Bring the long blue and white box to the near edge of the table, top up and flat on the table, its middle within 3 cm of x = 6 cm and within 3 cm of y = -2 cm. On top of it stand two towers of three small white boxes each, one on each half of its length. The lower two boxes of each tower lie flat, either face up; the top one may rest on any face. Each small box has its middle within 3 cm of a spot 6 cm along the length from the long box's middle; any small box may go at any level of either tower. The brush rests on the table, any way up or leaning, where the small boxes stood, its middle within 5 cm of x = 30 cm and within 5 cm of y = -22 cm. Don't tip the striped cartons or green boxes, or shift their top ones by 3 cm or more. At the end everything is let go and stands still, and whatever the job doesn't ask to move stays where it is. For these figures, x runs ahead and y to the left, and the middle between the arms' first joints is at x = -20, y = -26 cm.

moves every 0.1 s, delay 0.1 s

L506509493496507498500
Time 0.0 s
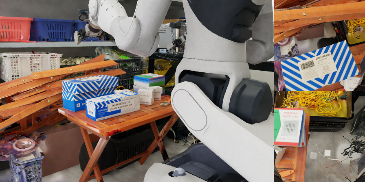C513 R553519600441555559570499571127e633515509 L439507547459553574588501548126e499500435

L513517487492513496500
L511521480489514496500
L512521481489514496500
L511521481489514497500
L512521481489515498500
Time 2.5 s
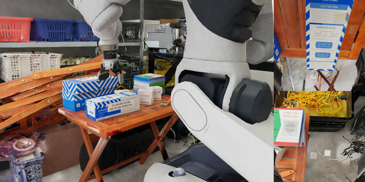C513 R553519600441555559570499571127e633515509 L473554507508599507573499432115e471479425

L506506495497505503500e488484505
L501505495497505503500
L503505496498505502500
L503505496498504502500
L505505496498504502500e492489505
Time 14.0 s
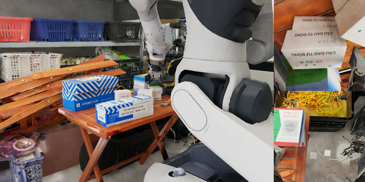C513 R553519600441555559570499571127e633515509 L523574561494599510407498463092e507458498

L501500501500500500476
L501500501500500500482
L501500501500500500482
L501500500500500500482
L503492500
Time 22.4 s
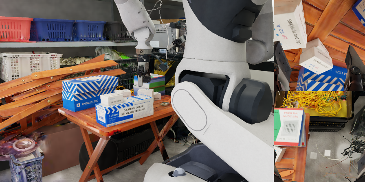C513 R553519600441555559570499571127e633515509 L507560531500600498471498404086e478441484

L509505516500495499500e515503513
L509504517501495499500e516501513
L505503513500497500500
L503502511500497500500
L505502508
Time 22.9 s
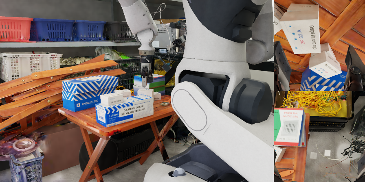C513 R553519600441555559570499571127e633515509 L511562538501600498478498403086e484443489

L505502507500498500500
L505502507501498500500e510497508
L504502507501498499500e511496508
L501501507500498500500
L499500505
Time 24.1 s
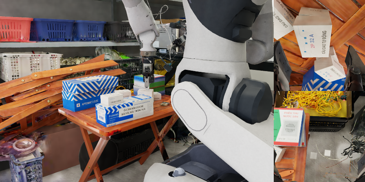C513 R553519600441555559570499571127e633515509 L514564542503600498482499402086e489444492

L495522503
L494526501
L495522500
L496517500
L498508500500499500460
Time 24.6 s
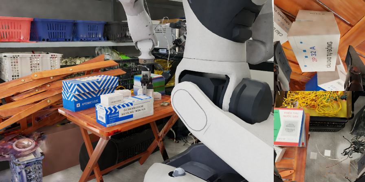C513 R553519600441555559570499571127e633515509 L512573543503600498479498402086e492451493

L499503500500499500460
L500500501501500500468
L500500501501500500479
L500500501500500500479e503497502
L500500501500500500479e503498503
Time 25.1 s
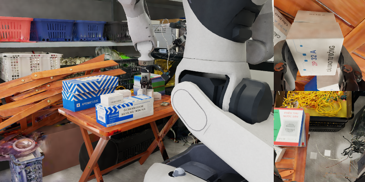C513 R553519600441555559570499571127e633515509 L511575543503600498479498402062e492452493

L499492500
L499484499
L497473495
L495468490
L497479493
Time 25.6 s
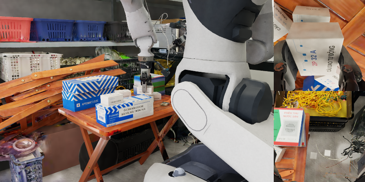C513 R553519600441555559570499571127e633515509 L510568541502600498479498402062e490447493

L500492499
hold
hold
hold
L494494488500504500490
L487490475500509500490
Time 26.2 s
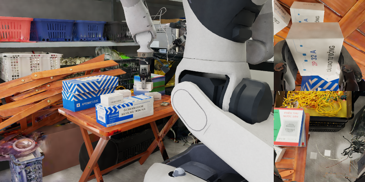C513 R553519600441555559570499571127e633515509 L510564539503600498478499403062e486441491

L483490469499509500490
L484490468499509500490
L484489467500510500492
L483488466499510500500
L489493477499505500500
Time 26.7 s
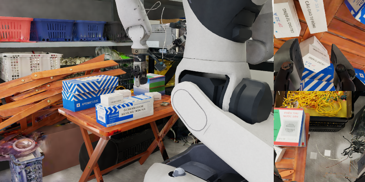C513 R553519600441555559570499571127e633515509 L502559525502600498461499408042e478432485

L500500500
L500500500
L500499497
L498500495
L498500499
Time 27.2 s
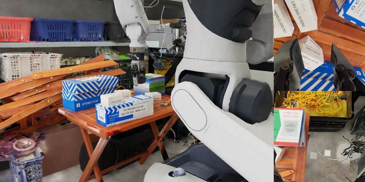C513 R553519600441555559570499571127e633515509 L501557522502600498458499409042e476429483

L498500499
L492502504501507501509
L487504508501514503509
L484505511501516504515
L485505511501516503511
L483505511502516503516
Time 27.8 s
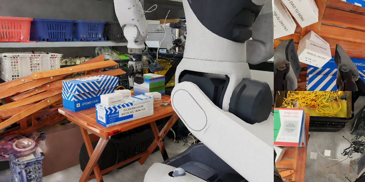C513 R553519600441555559570499571127e633515509 L497559525499600500441499419056e478429485

L483504511502516503511
L484504510502516503516
L484504511502516503511
L489503506501509502506
L490503505501508502511
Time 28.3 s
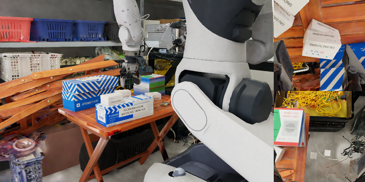C513 R553519600441555559570499571127e633515509 L490561531495600505421499439078e482429488

L491503506501510501510
L490503506501509502506
L494502503500505501500
L496503501500505500510
L495503502501506501510e498504499
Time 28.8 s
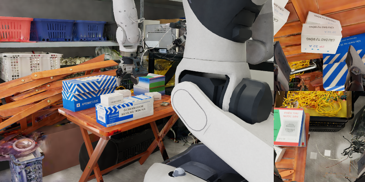C513 R553519600441555559570499571127e633515509 L486562534494600508413499451089e483429489

L493504502500506501506
L495503503500506500500
L493503504501506501500
L496502501500504501500
L498502499
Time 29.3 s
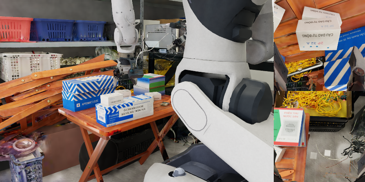C513 R553519600441555559570499571127e633515509 L483563536494599510408498460097e483431489

hold
hold
L500501498
L500501498
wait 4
L499515502
L497530504
L497526502
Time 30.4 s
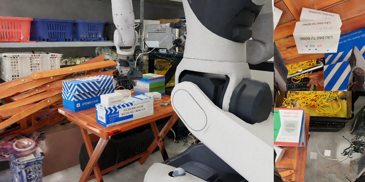C513 R553519600441555559570499571127e633515509 L483567537494599510408498461097e484434490

L497517502
L497515504
L498510502500499500465
L499504501500499500465
L499499502501499500477
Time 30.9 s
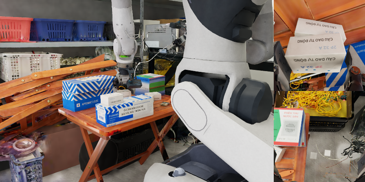C513 R553519600441555559570499571127e633515509 L482575537494599509408498461082e485443490

L500499501501500500484
L500499501500500500484
L500499501500500500484
L500492499
L501485497
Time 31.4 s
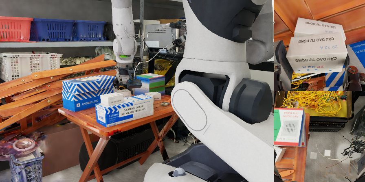C513 R553519600441555559570499571127e633515509 L482574537494599509408498461079e485441490

L501474494
L502467492
L501478496
L500491500
hold
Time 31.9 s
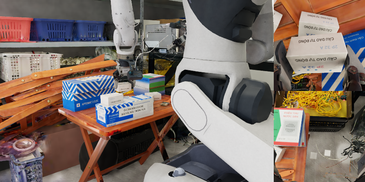C513 R553519600441555559570499571127e633515509 L483565534494599509408498461079e482431489

hold
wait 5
L497494486500498500490
L494489473500496500490
L493488468499496500490
L494488467499496500490
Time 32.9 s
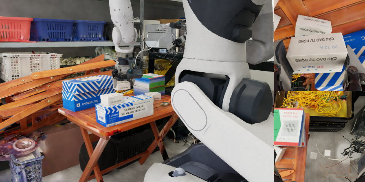C513 R553519600441555559570499571127e633515509 L481561528494599510409498458079e479427486

L494487466500496500490
L493487463500496500490
L495492476
L496493476499498500490
L495491471500497500490
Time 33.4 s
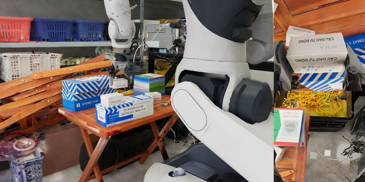C513 R553519600441555559570499571127e633515509 L479556514493599510412499452079e474419478

L494490462499496500490
L496493475499497500490
L497495475499497500490
L496494469500496500490
L496494460499496500490
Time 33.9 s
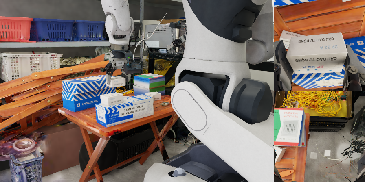C513 R553519600441555559570499571127e633515509 L477552500493599510415499447079e470414470

L498497474
L499499475499497500490e492498484
L498499469500496500490e490498479
L499499460499495500490
L500500474
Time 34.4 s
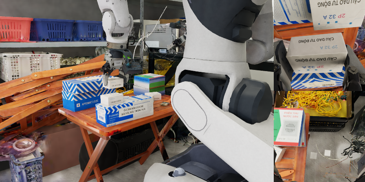C513 R553519600441555559570499571127e633515509 L476550485492599509419498442079e466412462

L500503477
L499506474
L501505477
L502509489
L501513498
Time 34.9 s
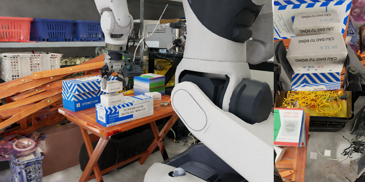C513 R553519600441555559570499571127e633515509 L475552475491599508420498440079e464412457

L500511499500500499520
L501505499500500499520
L500500499500500500516
L501498498
L501481499
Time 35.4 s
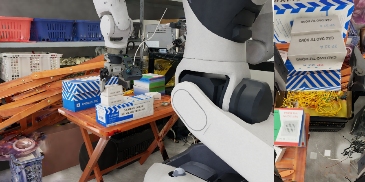C513 R553519600441555559570499571127e633515509 L476554475492599509420498440097e463414457

L500466499
L499476499
L498492498
L500500497
hold
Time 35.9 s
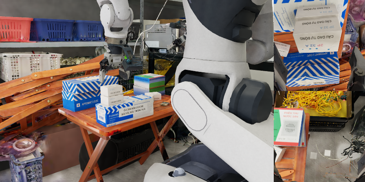C513 R553519600441555559570499571127e633515509 L475546475491599509420498440098e465406455

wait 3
L501498513499494500500
L501496528499488500500
L501495534502490500500
L502498534502490500495
L503501535500487500495
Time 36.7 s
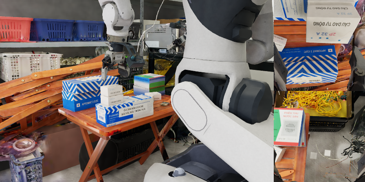C513 R553519600441555559570499571127e633515509 L476544483490599506430498429097e465407456

L503501533501490500500
L504505534502490500500
L504509535501487500500
L504508532501489500500
L506510531501489500494
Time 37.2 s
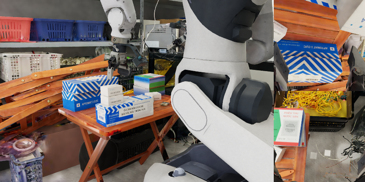C513 R553519600441555559570499571127e633515509 L478546499489599504448498415093e466414463

L508514532500487500494
L508513528501489500500
L509515528501489500500
L510518529500487500500
L510515527501489500500
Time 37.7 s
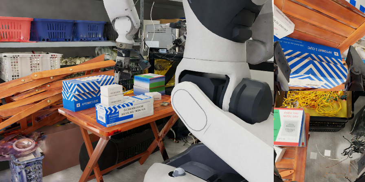C513 R553519600441555559570499571127e633515509 L481553512489599501468498405088e469423472

L508516527501489500495e507526513
L508519529500487500495
L508517526501489500500
L507517527501489500500
L505518526500487500500
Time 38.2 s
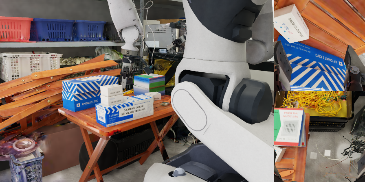C513 R553519600441555559570499571127e633515509 L485561525489599499489498401083e474436480

L505517525501488500500
L502510515501494500500
L502509512500495500494
L502509512500494500494
L503509512500494500500
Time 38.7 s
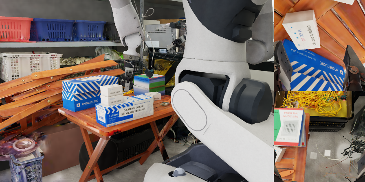C513 R553519600441555559570499571127e633515509 L487567534489599498505498400080e479444485

L501507510500495500500
L501506509501496501500
L501506507500497501500
L503505507500497500500
L502505507500497500500
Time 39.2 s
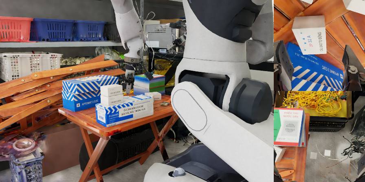C513 R553519600441555559570499571127e633515509 L487571538489599497512498401078e483449487

L501505507500497500500
L501504504
L501501502
Le502497503
hold
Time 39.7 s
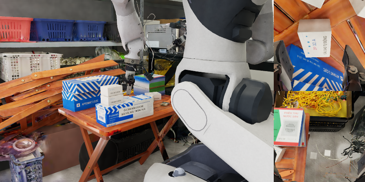C513 R553519600441555559570499571127e633515509 L488572540489599496515498401078e486452488

hold
hold
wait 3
L495512500500499500500
L490523500
L490526496
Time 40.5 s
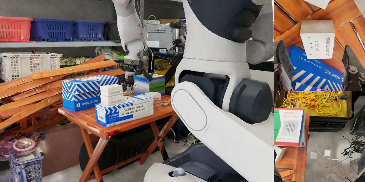C513 R553519600441555559570499571127e633515509 L486574541489599497516499401078e487453489

L492523495
L494517497
L496513497
L498507498500499500461
L500504497500499500461
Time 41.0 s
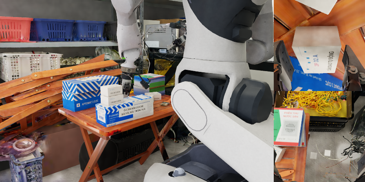C513 R553519600441555559570499571127e633515509 L483583540489599497516498401072e491461488

L501502498500500500474
L501501498500500500482
L501501498500500500482
L501501498499500499482
L504492496
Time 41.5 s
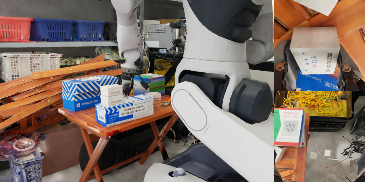C513 R553519600441555559570499571127e633515509 L483583540489599497517499401058e490461488

L508483494
L513469495
L517461493
L512474497
L505490501
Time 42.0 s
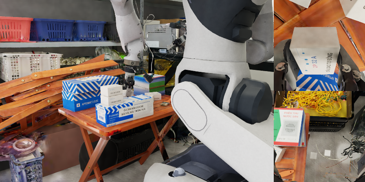C513 R553519600441555559570499571127e633515509 L488573536489599496517498402058e484451487

L501498501
hold
L500498501
L499499502
hold
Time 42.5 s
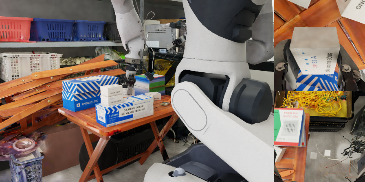C513 R553519600441555559570499571127e633515509 L488571536489599496517498401058e483449487

hold
hold
hold
L499489487500508500490
L496478475500515500490
L493472468500518500490
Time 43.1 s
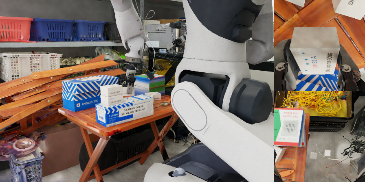C513 R553519600441555559570499571127e633515509 L488568533489599497509498400058e481445486

L493472468500518500490
L494473467500518500490
L494473467500518500490
L494474465499518500490
L493475465499518500490e484472470
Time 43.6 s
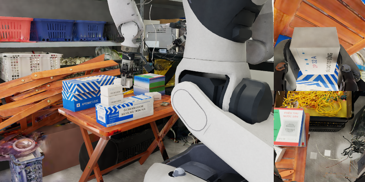C513 R553519600441555559570499571127e633515509 L485555518489599502475499403058e471428476

L493478465500516500490e485476469
L494481465500515500490
L497487475499510500490
L496490474499510500490
L494489470500514500490
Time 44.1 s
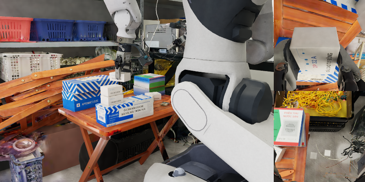C513 R553519600441555559570499571127e633515509 L482546503489599505450499413058e465416464

L495492473499510500490
L494493473499510500490
L493494468500514500490
L494496471499509500490
L495498470499509499490
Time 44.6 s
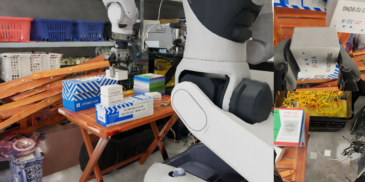C513 R553519600441555559570499571127e633515509 L479542490490599507431498427058e464408455

L494499468500514500490
L495500470498509500490
L496504474499503499490e497499487
L494507474e495503484
L497511480
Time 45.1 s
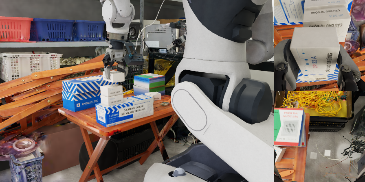C513 R553519600441555559570499571127e633515509 L476542477492599509421499439058e464405449

L500514491
L500510498500500500521
L500504500500500500521
L500499501500500500516
L500497500
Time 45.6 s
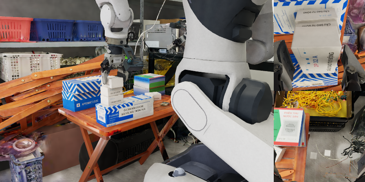C513 R553519600441555559570499571127e633515509 L476546474492599508421499439076e463407448

L500481500
L500465498
L499474500
L499491500
hold
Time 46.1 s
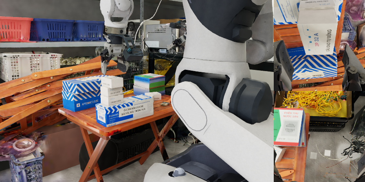C513 R553519600441555559570499571127e633515509 L476537474492599508421498439077e466400444

L501500498
hold
hold
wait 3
L506498513499505500500
L512495527499510499500
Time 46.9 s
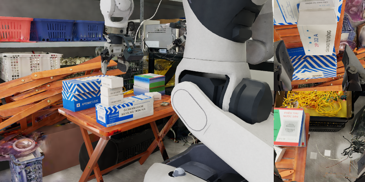C513 R553519600441555559570499571127e633515509 L477537474492599507421498439077e466399445

L513494531500511499500
L514498531500511500506
L516502533499512499506
L517503534499512499500
L516507534499512500500
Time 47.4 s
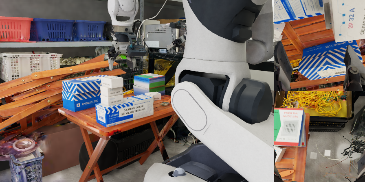C513 R553519600441555559570499571127e633515509 L483535489495600507411498455082e470400457

L517511533499512499500
L517513532499512499500
L516516530499512499506
L516519530498512499506
L515520529498511500500
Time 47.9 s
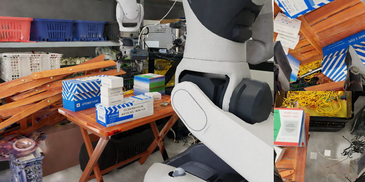C513 R553519600441555559570499571127e633515509 L491541504497600505403498475086e475406472

L515520529499512500500
L516522528499512499500
L515522528499511499500
L515522527499511500506
L514523528498512500506
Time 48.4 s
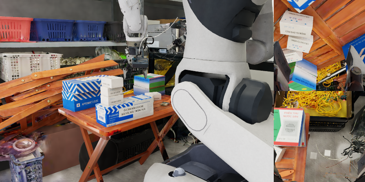C513 R553519600441555559570499571127e633515509 L497552518498600503400498495089e482416485

L515523527498512499500
L514523528499512500500
L514524527499511500500
L513522524499510500500
L507515515499506500500
